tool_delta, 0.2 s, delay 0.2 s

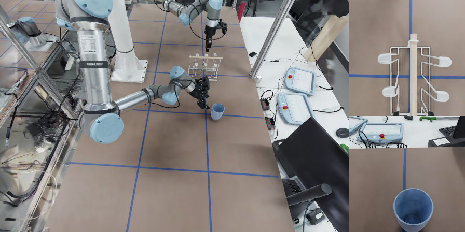R 214 864 696, 67 74 -5, -7 -1 -100, 88. L 234 770 1114, -1 100 1, -4 1 -100, 39. Camera 1018, 0 82 57, 100 0 0

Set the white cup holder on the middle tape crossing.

R500500500500500500500 L501502489500500500499
